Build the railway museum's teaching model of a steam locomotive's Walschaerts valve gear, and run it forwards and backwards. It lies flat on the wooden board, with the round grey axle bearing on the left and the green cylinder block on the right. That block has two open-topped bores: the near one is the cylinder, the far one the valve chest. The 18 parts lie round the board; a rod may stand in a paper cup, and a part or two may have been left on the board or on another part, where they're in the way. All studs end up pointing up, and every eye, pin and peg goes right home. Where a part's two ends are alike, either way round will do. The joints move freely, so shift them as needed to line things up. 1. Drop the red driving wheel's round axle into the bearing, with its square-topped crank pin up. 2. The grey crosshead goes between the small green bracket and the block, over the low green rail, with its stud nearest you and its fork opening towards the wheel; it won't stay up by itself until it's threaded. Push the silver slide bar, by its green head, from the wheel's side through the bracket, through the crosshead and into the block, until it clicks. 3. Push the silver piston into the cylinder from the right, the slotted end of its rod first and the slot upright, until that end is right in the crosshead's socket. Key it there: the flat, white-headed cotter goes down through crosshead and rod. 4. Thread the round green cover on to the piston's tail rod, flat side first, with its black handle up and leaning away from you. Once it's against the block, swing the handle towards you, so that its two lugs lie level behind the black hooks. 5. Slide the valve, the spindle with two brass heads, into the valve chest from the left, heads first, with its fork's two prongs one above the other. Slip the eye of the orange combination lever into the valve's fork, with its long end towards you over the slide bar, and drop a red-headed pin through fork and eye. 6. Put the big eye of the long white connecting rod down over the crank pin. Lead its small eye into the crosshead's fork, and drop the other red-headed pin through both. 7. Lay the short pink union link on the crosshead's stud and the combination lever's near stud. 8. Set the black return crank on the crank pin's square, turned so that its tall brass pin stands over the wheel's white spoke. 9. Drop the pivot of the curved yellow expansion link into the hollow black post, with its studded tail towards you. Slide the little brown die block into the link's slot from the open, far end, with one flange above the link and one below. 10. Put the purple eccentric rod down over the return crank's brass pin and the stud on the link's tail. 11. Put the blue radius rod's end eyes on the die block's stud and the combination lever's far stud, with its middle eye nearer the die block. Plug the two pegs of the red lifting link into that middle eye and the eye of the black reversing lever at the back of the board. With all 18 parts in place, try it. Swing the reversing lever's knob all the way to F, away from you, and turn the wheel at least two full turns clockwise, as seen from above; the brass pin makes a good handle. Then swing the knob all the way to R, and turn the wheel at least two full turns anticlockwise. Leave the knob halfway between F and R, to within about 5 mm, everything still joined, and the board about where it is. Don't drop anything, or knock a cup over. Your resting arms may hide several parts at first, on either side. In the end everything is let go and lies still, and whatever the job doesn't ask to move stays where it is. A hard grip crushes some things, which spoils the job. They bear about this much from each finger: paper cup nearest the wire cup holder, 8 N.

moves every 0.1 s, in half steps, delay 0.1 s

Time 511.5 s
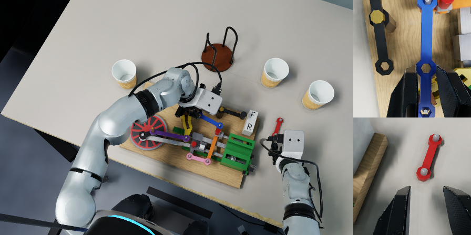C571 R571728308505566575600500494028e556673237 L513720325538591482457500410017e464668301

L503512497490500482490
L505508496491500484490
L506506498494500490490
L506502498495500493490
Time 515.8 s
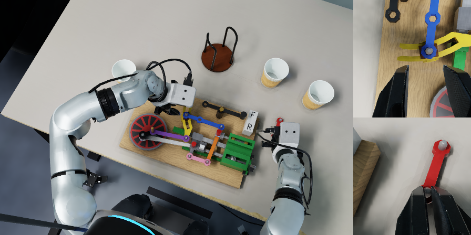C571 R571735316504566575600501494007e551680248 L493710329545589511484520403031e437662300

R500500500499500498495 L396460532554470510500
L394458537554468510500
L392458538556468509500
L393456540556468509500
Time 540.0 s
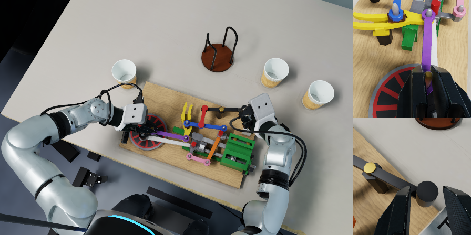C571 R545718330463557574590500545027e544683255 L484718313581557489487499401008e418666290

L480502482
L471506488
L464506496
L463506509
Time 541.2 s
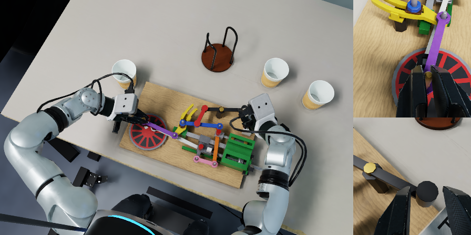C571 R545718330463557574590500545027e544683255 L480718321581558489487500401008e420667292

L536504487
L527504471
L521502461
L506502456
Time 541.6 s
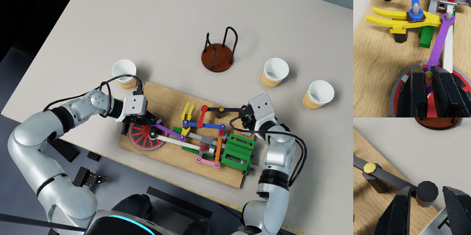C571 R545718330463557574590500545027e544683255 L485718318581558491489500401008e420667292

L493504453
L479504459
L469506467
L464506487
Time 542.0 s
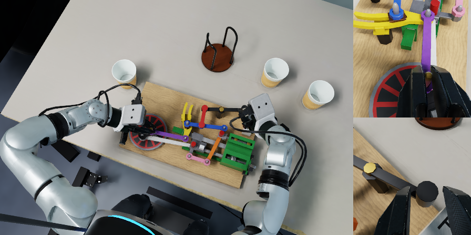C571 R545718330463557574590500545027e544683255 L482718312582557489487499401008e417665289

L461506499
L465506515
L468506528
L482506540
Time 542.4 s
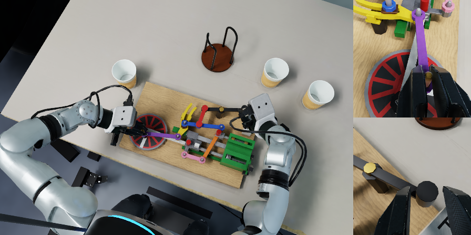C571 R545718330463557574590500545027e544683255 L477718313581557487485499401008e416665288

L494504544
L511504541
L523504534
L530504516
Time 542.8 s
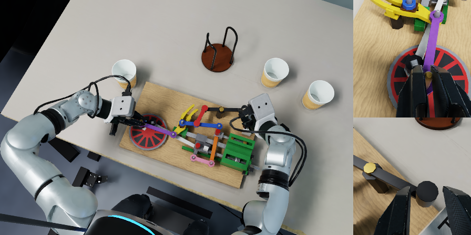C571 R545718330463557574590500545027e544683255 L478718320581557489486500401008e419667291

L535504505
L534504488
L532504478
L520506466
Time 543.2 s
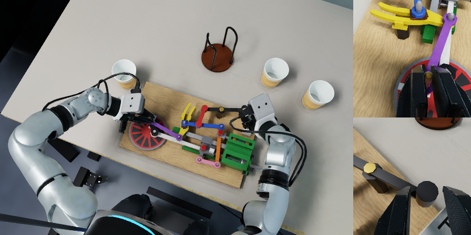C571 R545718330463557574590500545027e544683255 L484718319581557490488499401008e421667292

L511504459
L498504458
L489506459e480500482
L488506466
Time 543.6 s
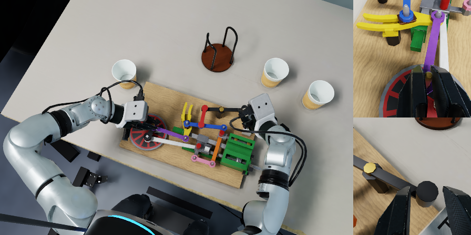C571 R545718330463557574590500545027e544683255 L484718313582557490488499401008e419666290

L486504482
L485504489
L484504492
L486504493
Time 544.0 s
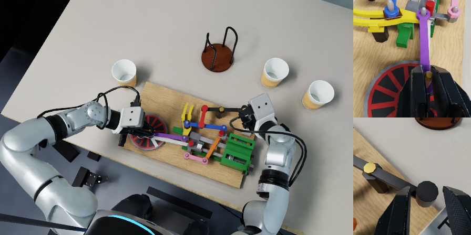C571 R545718330463557574590500545027e544683255 L482718311581557489487499401008e417666289

L486504497
L482504499
L483504501
L489504500
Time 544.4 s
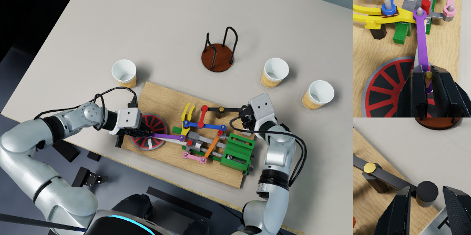C571 R545718330463557574590500545027e544683255 L480718311581557489487499401008e416665288

L494504500
L496504500
L496504500
L496504500
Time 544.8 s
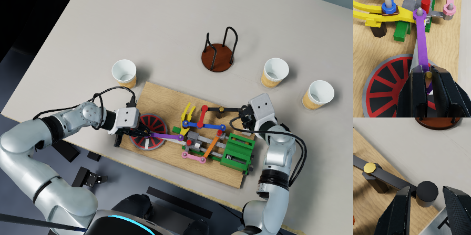C571 R545718330463557574590500545027e544683255 L480718311581557489487499401008e416665288

L496504500
L497504499
L497504499
L497504499
hold
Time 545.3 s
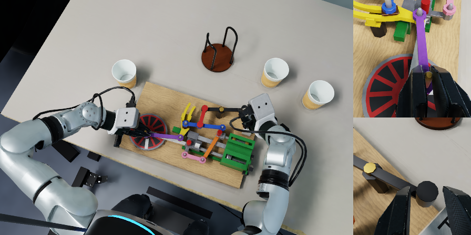C571 R545718330463557574590500545027e544683255 L480718311582557489487499401008e416665288

hold
hold
hold
hold
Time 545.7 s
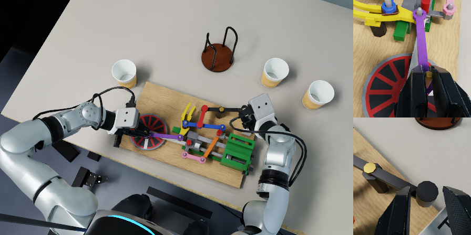C571 R545718330463557574590500545027e544683255 L480718311582557489487499401008e416665288

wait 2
R500502500500500500473
R500500500500500500473
R502500499500500500485
R500500500500500500484
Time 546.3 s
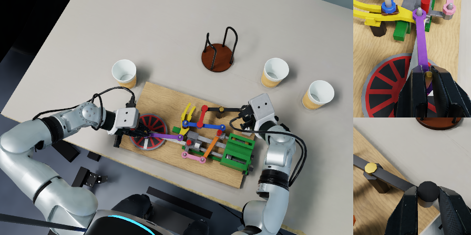C571 R545718330464557574590500544017e545684253 L480718311582557489487499401008e416665288

R500500500500500500484
R501500493500514500490
R500500485500530500490
R499498481500540500490
R500498478500542500490
R498498479501542502490
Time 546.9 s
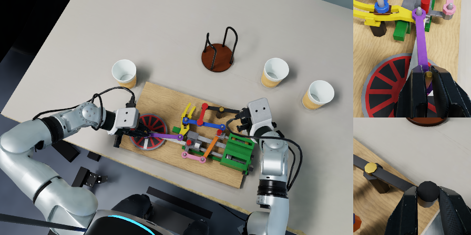C571 R545718327478557579596500527017e546688249 L480718311582557489487499401008e416665288

R496498480501542502490
R496498480501542502490
R496498480500538500490
R496498484500528500490
